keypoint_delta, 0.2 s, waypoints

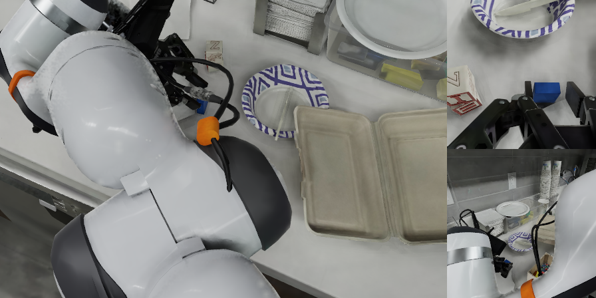R -46 757 528, 71 68 -19, -25 0 -97, 43. Camera 799, 0 88 48, 100 0 0

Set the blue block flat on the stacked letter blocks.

R500508502498504503495504495
